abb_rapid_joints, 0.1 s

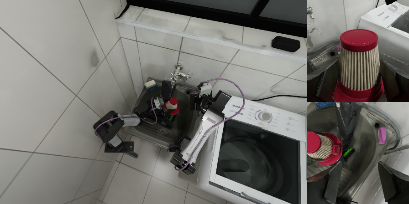R joints -35 55 74 -65 -40 -34, 227 -274 294, 81 21 -55, 27 -96 2, 69. L joints -47 92 34 68 24 -4, 245 -142 204, 31 -94 15, -95 -31 -1, 74. Camera -128 -37 970, 46 2 -89, 1 -100 -2
T_ROB_R: MoveAbsJ [-35.1,54.9,74.2,-64.8,-40.0,-34.2], vmax, fine, tool0;
T_ROB_R: g_MoveTo 68.9;
T_ROB_L: MoveAbsJ [-47.3,92.2,33.5,68.4,24.0,-3.6], vmax, fine, tool0;
T_ROB_L: g_MoveTo 73.5;

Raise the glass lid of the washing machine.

T_ROB_R: MoveAbsJ [-40.3,53.5,72.0,-63.9,-36.7,-30.8], vmax, fine, tool0;
T_ROB_R: g_MoveTo 68.4;
T_ROB_L: MoveAbsJ [-45.4,85.8,29.4,61.5,20.7,-2.6], vmax, fine, tool0;
T_ROB_L: g_MoveTo 40.4;
